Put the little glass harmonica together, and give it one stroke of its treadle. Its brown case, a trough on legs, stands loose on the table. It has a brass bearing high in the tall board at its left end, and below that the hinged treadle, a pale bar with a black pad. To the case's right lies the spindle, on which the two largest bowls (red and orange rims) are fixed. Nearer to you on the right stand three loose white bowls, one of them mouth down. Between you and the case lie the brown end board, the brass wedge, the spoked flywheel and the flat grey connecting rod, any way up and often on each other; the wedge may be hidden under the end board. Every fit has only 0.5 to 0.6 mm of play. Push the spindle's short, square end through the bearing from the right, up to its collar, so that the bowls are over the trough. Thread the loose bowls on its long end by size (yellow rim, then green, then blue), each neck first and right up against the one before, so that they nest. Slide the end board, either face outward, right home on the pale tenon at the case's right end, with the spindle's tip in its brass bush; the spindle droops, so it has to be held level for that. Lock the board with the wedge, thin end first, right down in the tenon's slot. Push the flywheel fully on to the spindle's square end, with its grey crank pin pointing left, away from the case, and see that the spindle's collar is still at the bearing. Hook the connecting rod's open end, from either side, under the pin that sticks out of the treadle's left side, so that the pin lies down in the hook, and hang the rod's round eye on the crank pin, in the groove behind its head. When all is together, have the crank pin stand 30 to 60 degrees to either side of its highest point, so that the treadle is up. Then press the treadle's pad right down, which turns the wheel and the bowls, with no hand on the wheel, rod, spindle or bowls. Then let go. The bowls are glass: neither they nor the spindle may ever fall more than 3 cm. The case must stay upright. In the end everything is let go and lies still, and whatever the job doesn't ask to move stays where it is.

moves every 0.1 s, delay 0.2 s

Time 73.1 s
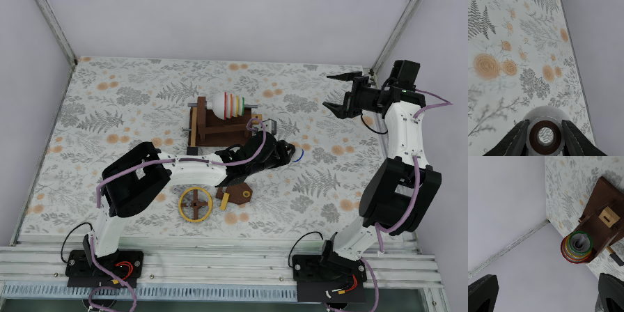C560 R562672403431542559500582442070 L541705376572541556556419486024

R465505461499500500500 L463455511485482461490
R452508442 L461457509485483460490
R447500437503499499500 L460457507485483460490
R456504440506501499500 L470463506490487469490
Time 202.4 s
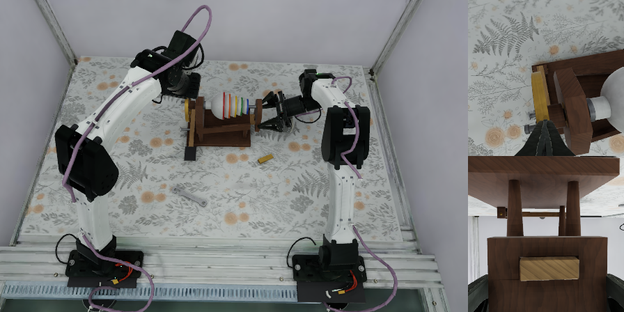C560 R518713409409541493509504401072 L466684410509584553599500484000

R504499501
R504499502
R504499502
R504499502
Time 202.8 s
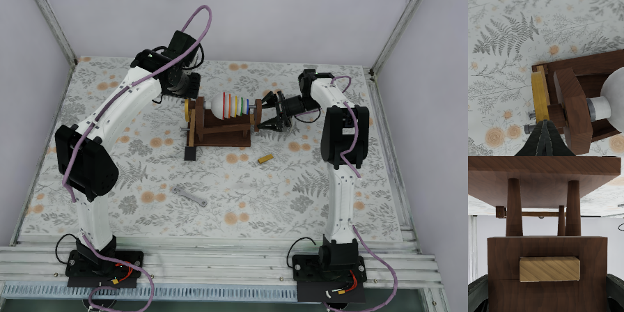C560 R518713409409541493510505401072 L466684410509584553599500484000

R504499502
R503499502501500499518
R502499501501500499518
R501500501501500499516
R501502498
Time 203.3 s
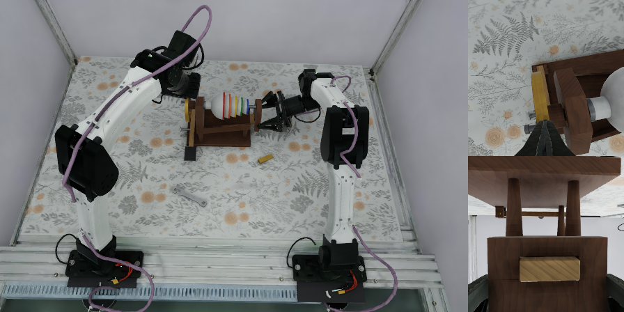C560 R518712410409541493511507401088 L466684410509584553599500484000

R501503497
R501503497
R505506497497502499500
R508509497496504499500
R508508497497504499500
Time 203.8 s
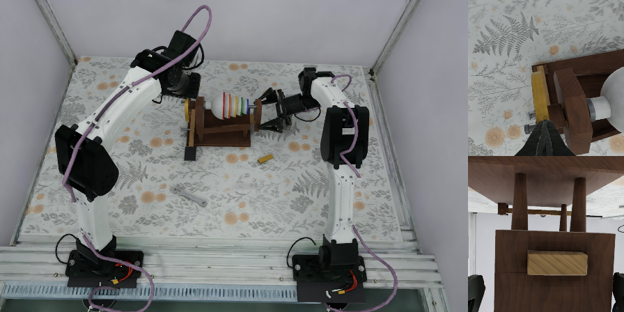C560 R518712410409541493511508401089 L466684410509584553599500484000

R510504500498505500500
R510498502500506500500
R510495503500506500500
R509492502501506500500
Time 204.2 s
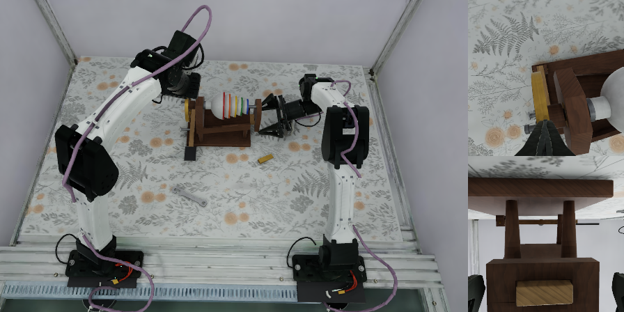C560 R520718409409541494508503400089 L466684410509584553599500484000

R509489504502506500500
R509490503502506500500
R508489504501505500500
R506489504501504500460
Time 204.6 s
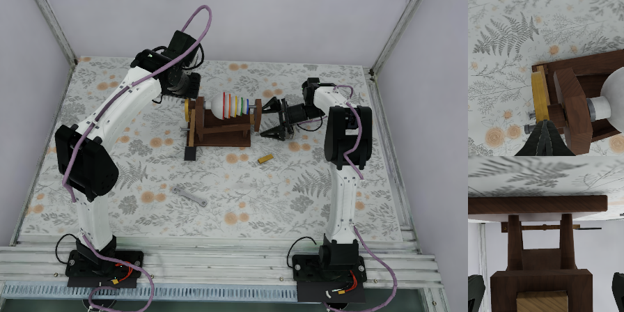C560 R522720408409541497504502400089 L466684410509584553599500484000

R504488503501502500460
R503488501501502500469
R502488501501502500494
R503488501
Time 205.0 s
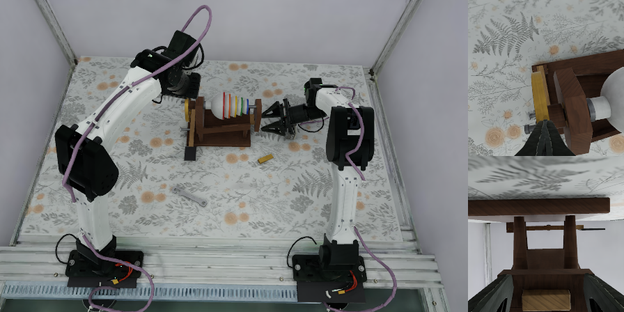C560 R523720409409541499502502400047 L466684410509584553599500484000

R502489501
R502492501
R501497500
hold
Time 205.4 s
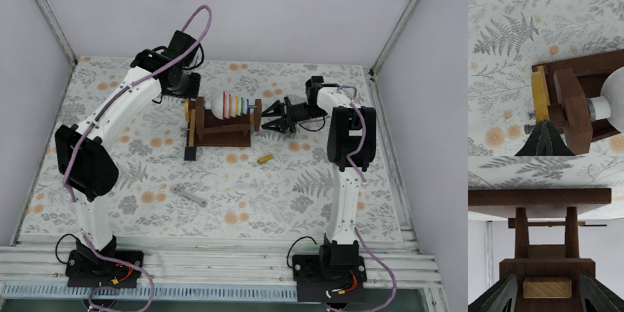C560 R523717409409541501500504400044 L466684410509584553599500484000

R500503499
R500503499
R500502499
R500503499
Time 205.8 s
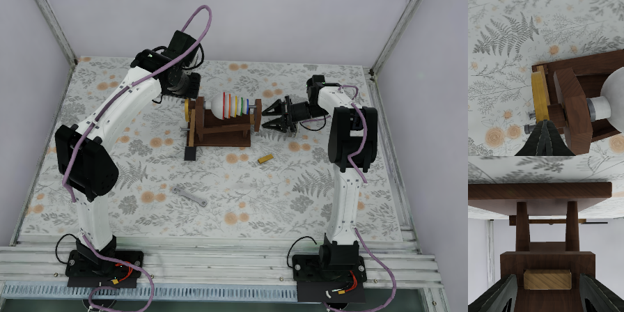C560 R524717409409541501500503400044 L466684410509584553599500484000

R500502500
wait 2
R498501501 L500502501
R496501502 L499504501
R494501502 L499505501
R491501501 L500506501
R490501500 L500505501
R491501500 L501503501
R490500499 L500503500
R490498499 L500504499
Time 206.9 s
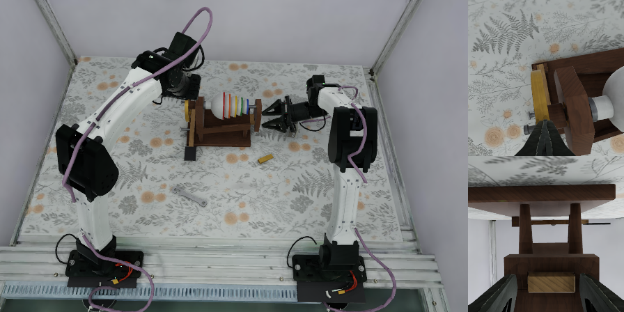C560 R524717410409541502498502400044 L466685410508584553599500484000

R491498498 L499504499
R491498498 L500505498
R492498498 L500506498
R492498497 L500506497
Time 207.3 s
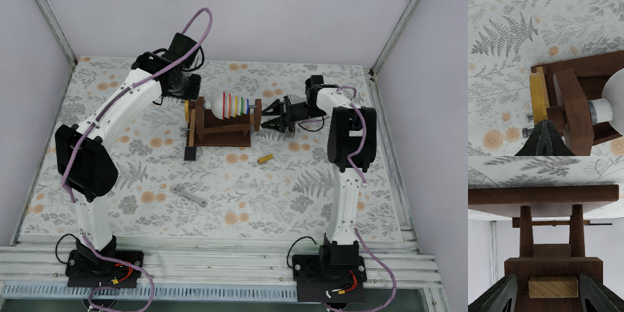C560 R523718410409541503498502400044 L467685410509584554599500484000

R492498497 L498507497
R492498497 L498508497
R492496498 L498508497
R494496499 L499509496
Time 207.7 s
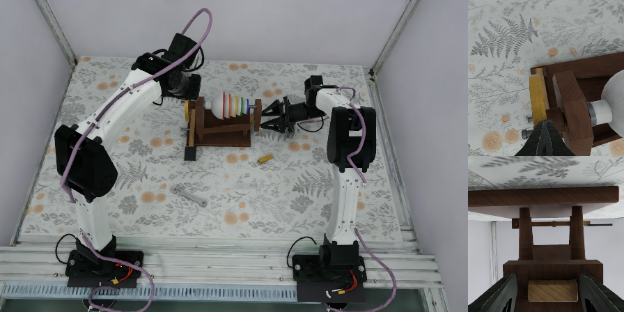C560 R522718410409541502499501400044 L467685410509583555599499484000

R495496500 L499510496
R495496500 L498511496
R495496499 L498511496
R495496499 L498512496
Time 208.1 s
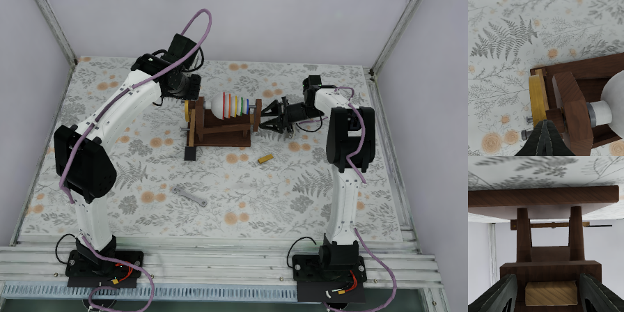C560 R521718410409542502498501400044 L467685410510583556599499484000

R495496499 L498513495498501502500
R495496500 L497513495497501502500
R496496500 L497513495497501502500
R496496500 L497513495496500503500
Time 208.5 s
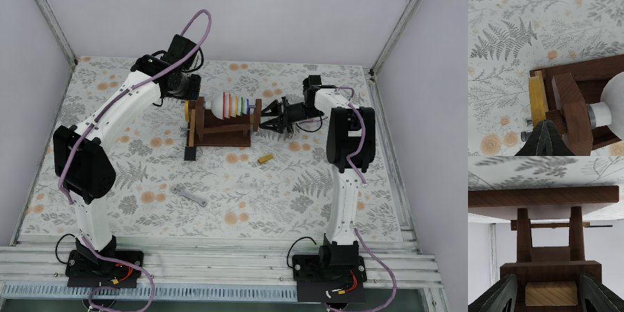C560 R521718410409542502498501400044 L467685410510582557599499484000

R496496500 L498513495496501503500
R496496500 L498513495496501503500
R496496500 L497513495496500503500
R496496500 L498512495496501503500
R497496500 L498512495496501502500
R500497500 L497511495496501502500
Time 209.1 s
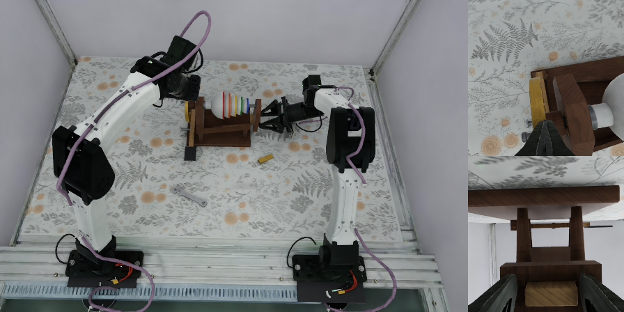C560 R520718410409542502499502400044 L467685411510581557599499484000

R506499502 L497512495496501502500
R507499503 L498511494495501503500
R507499503 L498511494495501503500
R517495502 L498500494495500503500
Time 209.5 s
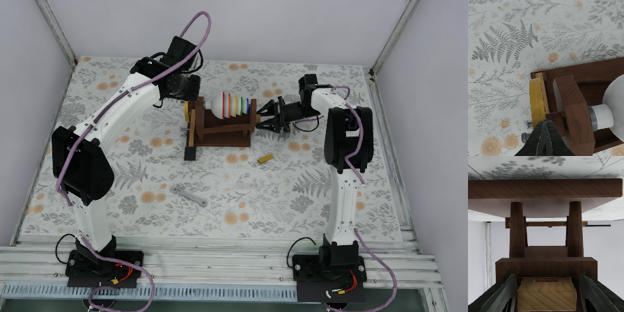C560 R518717409409542501501503400044 L467686411510581558599499484000

R527490502 L497489495495500503500
R533487498500500496500 L497477495495500502500
R536489492501499492500 L499467499
R528495477502495481500 L501468502
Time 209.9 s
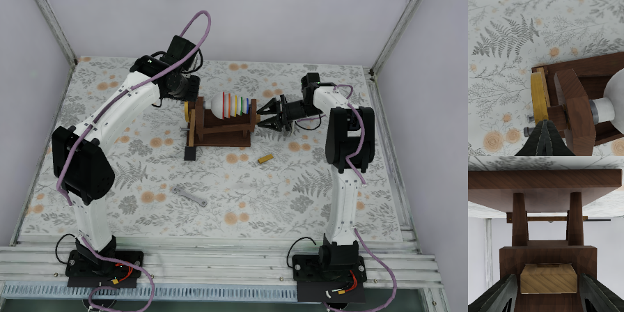C560 R522713410409540502500505400044 L466685409508584553599501484000

R520498464504492470500 L502475503503500499500
R515496455508490460500 L502486502
R513497449510489453500 L503490504503500499500
R510506448509488449495 L503488507504500498500
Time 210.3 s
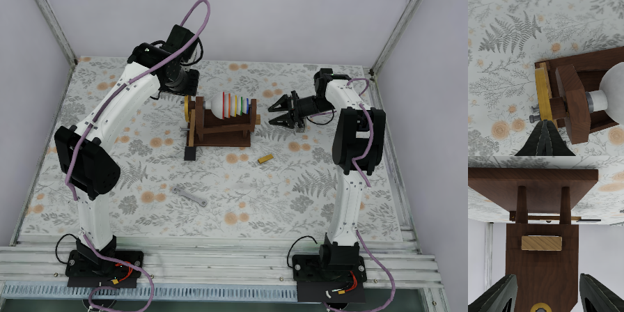C560 R529707405416554502503509400044 L465680408507586551599502484000

R511516453508489447495 L504487509505500497500
R513528461507491445500 L504487509505500497500
R514533466507493444500 L503489507505500498500
R512535473508495443500 L503492506503500498500
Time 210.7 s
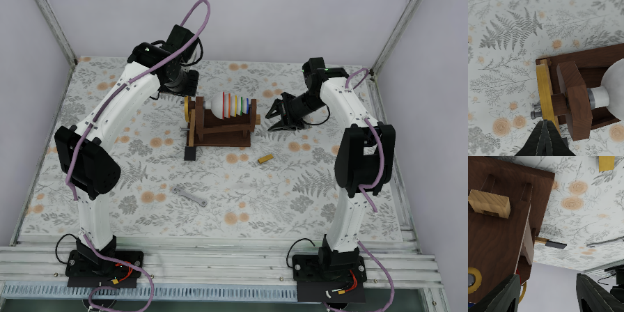C560 R524701390443582503523519404040 L465679408507586551599502484000

R511534479510496443500 L502496504
R510535486512496443500 L501497504
R509536491513497443500 L501499502
R509537496514497442494
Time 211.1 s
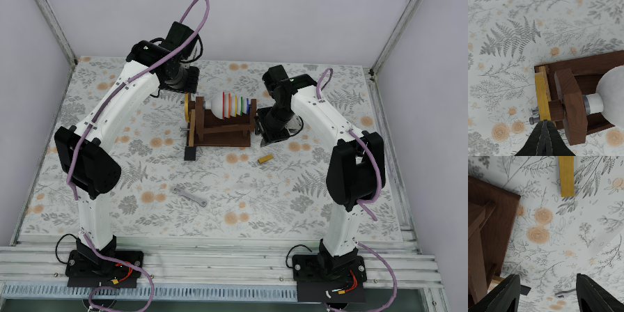C560 R517707381482598507541514410040 L466677409508584553599501484000

R507539500515497441494
R513526506513499454500
R521512510512501467500
R528501513509503478500
